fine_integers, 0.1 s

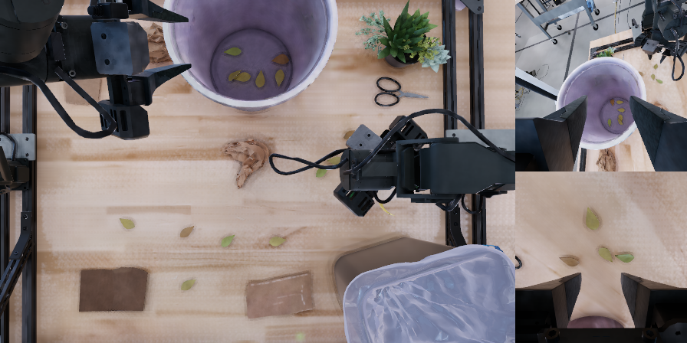R 14 -225 102, 9 17 -98, -75 66 5, 43. L 136 58 408, 24 -74 -63, -94 -2 -34, 43. Camera -12 -25 856, 2 -1 -100, -1 -100 1
1410,-22481,10248,-12236,27241,1764,4333,13643,5783,40789,16880,-19332,11303,4302

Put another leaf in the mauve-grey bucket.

805,-25002,7463,-11973,27648,1071,4356,13650,5787,40792,16877,-19321,11316,4350
